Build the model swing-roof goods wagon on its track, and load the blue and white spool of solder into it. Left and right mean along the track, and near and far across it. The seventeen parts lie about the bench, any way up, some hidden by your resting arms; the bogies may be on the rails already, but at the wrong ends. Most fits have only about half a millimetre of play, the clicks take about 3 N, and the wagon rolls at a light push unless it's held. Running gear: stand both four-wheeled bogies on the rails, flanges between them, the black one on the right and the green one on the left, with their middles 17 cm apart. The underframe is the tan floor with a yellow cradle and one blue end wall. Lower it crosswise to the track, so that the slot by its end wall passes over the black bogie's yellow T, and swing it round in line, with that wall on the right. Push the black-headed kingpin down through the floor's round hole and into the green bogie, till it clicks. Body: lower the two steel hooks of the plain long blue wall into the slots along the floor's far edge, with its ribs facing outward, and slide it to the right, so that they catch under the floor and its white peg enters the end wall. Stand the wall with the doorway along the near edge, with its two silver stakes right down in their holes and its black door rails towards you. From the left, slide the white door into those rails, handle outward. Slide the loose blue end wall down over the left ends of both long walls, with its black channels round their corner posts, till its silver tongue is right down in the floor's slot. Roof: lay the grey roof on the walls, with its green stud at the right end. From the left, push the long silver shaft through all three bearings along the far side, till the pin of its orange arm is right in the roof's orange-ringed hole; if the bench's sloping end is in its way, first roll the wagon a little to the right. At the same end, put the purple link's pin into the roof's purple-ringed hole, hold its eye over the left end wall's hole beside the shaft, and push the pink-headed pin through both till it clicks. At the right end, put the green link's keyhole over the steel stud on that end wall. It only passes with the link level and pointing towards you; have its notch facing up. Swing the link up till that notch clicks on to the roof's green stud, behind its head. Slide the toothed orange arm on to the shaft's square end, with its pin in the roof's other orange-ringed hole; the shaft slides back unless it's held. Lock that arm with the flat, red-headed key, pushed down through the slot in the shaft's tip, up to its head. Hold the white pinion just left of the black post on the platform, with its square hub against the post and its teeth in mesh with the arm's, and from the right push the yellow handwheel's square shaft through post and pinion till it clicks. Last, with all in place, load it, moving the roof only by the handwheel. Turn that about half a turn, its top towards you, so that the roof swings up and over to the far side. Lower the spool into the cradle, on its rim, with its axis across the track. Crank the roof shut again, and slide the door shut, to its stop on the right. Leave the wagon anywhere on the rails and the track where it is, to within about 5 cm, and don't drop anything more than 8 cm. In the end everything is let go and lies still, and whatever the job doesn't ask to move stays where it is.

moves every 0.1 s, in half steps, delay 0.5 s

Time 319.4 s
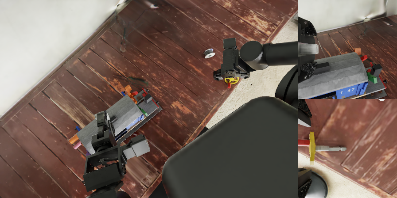C574 R609732346541591507591460492083e636610317 L465674284482568571530572438020e465628157

R503502497500500500460
R503502497500500500460
R503500497500500500460
R503500497
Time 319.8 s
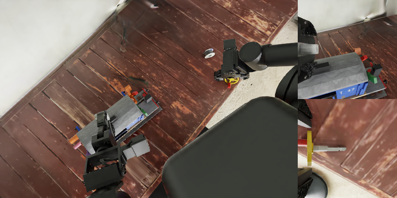C574 R610733346541591506591460491066e635611317 L465674284482568571530572438020e465628157

R503502497
hold
hold
R496474499 L519502523507498490490
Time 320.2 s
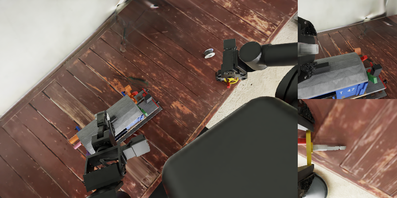C574 R610733346541591507591460491066e635611317 L465674284482568571530572438020e465628157

R490448496499496501490 L541504547514496480490
R487446502499494501490 L540504545512496478490
R466466498497486506490 L540506543511496480490
R446480493495478509490 L541508550512494478490
R443484493495478509490 L545510545511494477490
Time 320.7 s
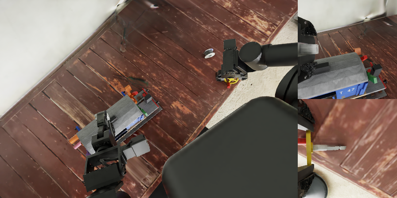C574 R610732345541591506591460491066e636609318 L466674285483568572532573439020e466630158

R443486496496478510490 L545512542509494478490
R442486495495476511490 L551514545508494477490
R440486493493476510490 L555516546506494479490
R439486495495476509490 L558520541504494481490
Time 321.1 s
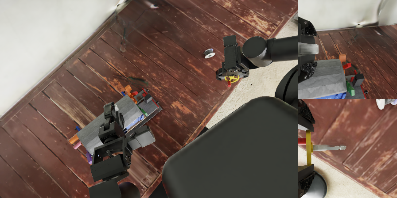C574 R604725344537593507593463501066e637604321 L475675295491563577545572447020e471636163

R436486495495476511490 L563526535501494482490
R440488496495478511490 L559526531499494483490
R440488496495474511490 L559532522495496487490
R432486494493472513490 L563538515491496492490
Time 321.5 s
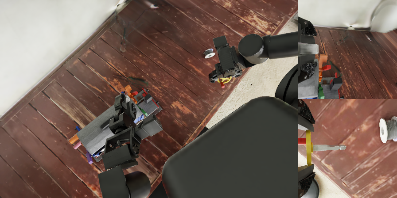C574 R593722342529595508594470518066e635603323 L485676304497558581557568454020e479643170

R447488495495480509490 L548530510494498495490e539514523
R446488496496478510490 L547532500492500500490e533510517
R436488492493470513490 L544544492487498505490
R428484492491466516490 L549546483485502510490
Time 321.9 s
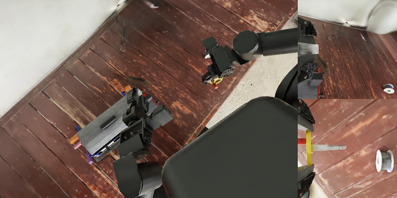C574 R582720341521597508591478536066e632605325 L496681310499559581566561456020e487647177

R429484497492466514490 L539546476485504516490
R433486498492468514490 L520538472485506522490
R433486495491468516490 L510534469485508525490
R439486498493466516490 L495530479487504523490
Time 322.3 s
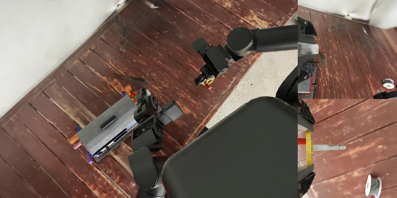C574 R570718338512599506584487553066e629607327 L505689311498564577567558453020e493650181

R442486498493466516490 L487534485486500520490
R446488496492468514490 L483526498491496516490
R448488497492468514490 L483522503492494512490
R449488496492468514490 L482518508493494507490
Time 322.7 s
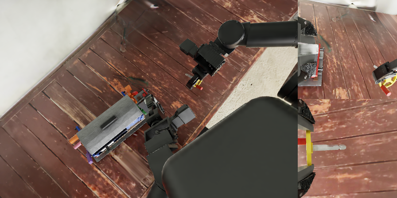C574 R557715336500600500569500573066e623611329 L509696305490571569557561445020e495651184

R452488496492466514490 L483516509495494506490
R455488496492466514490 L482516508496494507490
R456486494492466514490 L483516509496494507490e501500528
R460488493491466516490 L487512507496496504490e496498521
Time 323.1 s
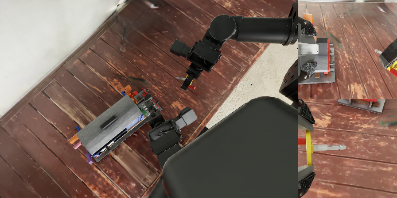C574 R546714334490599492548511587066e618614331 L506703303480575563551563441020e495651188

R464488494492466514490 L492504512
R470490497492466514490 L496502507
R469492495492466514490 L499500504
R476494496492466514490
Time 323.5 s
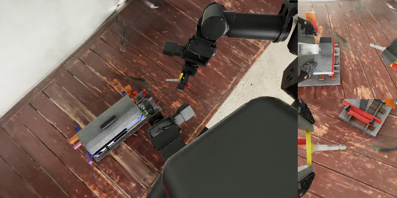C574 R537712333483597482524521595066e613614334 L502706303474577559551563441020e497651192

R479494496492466514490
R486496500492468512490
R484496499490468513490
R484496502492468514490
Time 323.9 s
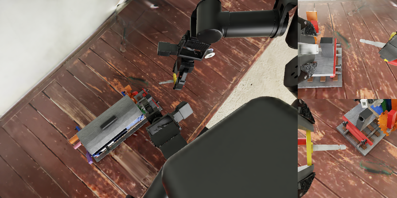C574 R531710332479593471497529596066e609611337 L501707305474577558551562441020e496651195

R487498502492468514490
R486500500492468514490
R484500499492468514490
R483506495493478510490
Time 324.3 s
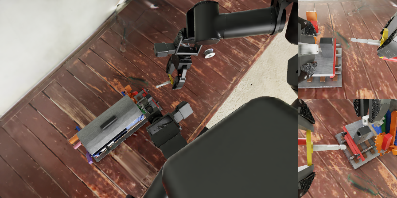C574 R527709330478588459470534589066e607609339 L501707305474577558551562441020e496651195

R484512496497490506490
R487510496
R491506497
R490508496
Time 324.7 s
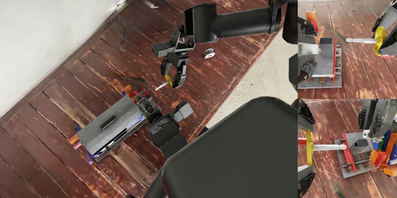C574 R524709329481583448446535576066e605610340 L501707305473577558551563441020e496651195

R490510496
R491506497
R493502499
R490500499
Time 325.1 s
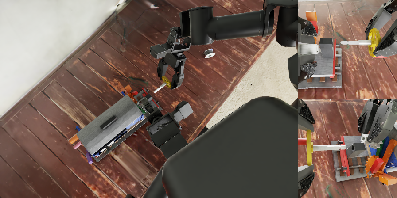C574 R522711328482582446442535573066e602613339 L501707305473577558551563441020e496651195

R492498500
R494498503
R497498503
R497498503
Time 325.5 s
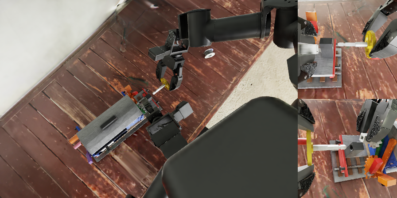C574 R521712327482582446442535573066e601614339 L501707305473577558551563441020e496651195

R497498503
R497498503
R497498503
hold
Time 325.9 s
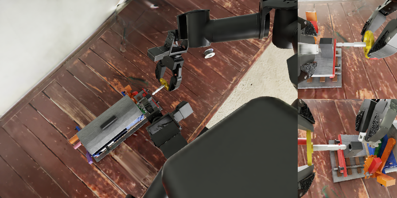C574 R520712327481582446442535573066e600614339 L501707305473577558551563441020e496651195

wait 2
L496502504
L493504510501500501490
L490502510
L492502509501500501490
L492502512
L493504510501500501490
L490502510
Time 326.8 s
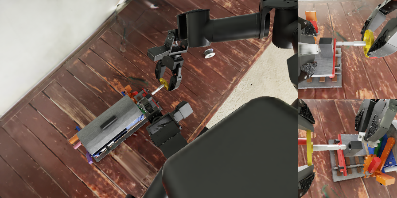C574 R520712327481582446442535573066e600614339 L501707306473576559550563441020e496651195

L490504510501500501490
L490502510
L495502506
L497500503
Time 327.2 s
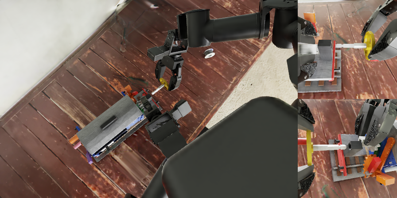C574 R520712327481582446442535573066e600614339 L499708308473576560550564441020e496651196

hold
hold
R499500499501498501490
R497500497504498504490
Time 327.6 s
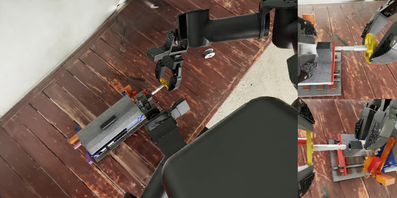C574 R520712327481582446442535573066e600614339 L498709309472575560549565442020e496651197

R494500492
R493502487
R493504487
R491502489
R494502492
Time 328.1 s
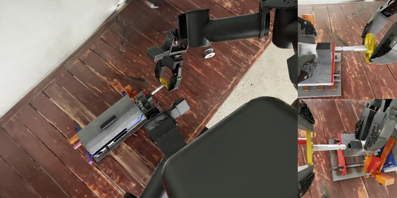C574 R519712327480583447441533574066e600614339 L498708309472575560549565442020e496651197

R493500490
R490502488
R485502483
R484500485
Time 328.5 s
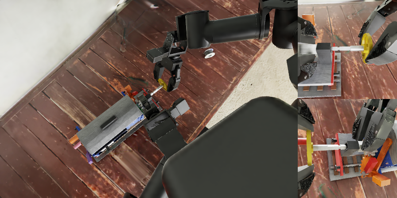C574 R518712326480583448441532574066e600614339 L498708309472575560549565442020e496651197

R480498481
R472498477
R477498481
R484498485
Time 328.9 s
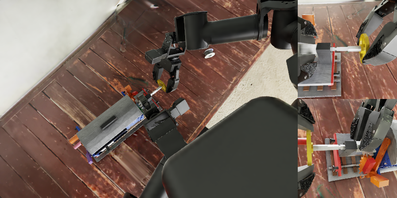C574 R517712325481583448441533574066e599615338 L498708309472575560549565442020e496651197

R484498485
R481498482
R481498482
R484498485
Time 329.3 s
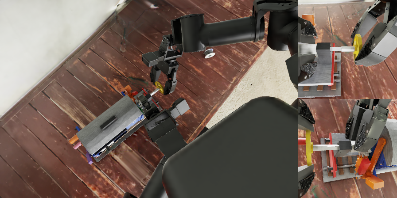C574 R514713322480583448441532574066e597616338 L498708309472575560549565442020e496651197

R485498486
R484498485
R483498484
R481498482
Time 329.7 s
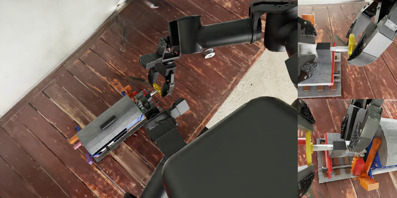C574 R511713320480583448441532574066e596617338 L498708309472575560549565442020e496651197

R481498482
R500500500500500500490
hold
hold
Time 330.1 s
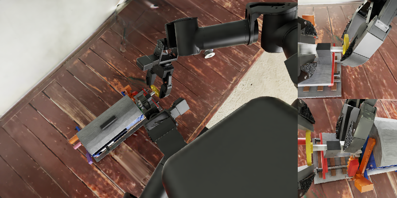C574 R510713318481583448441533574066e594618338 L498708310472575560549565442020e496651197

hold
hold
R501500501
R504500504
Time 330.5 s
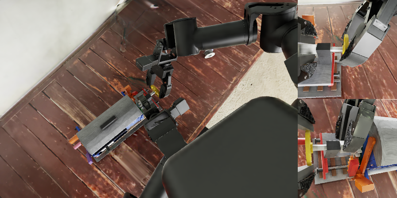C574 R510713318481583448442533574066e594618338 L498708310472575560549565442020e496651197

R504500504500498494490
R506498503498498490490
R499500499500498494490
R496502496
R494502495
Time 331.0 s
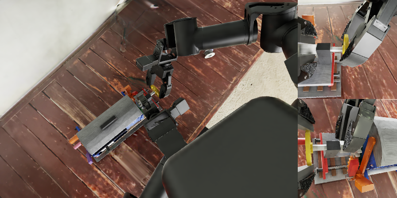C574 R510713318481583448441533574066e593618338 L498708310472575560549565442020e496651197

R494502495
R494500495
R496500496
R491502492
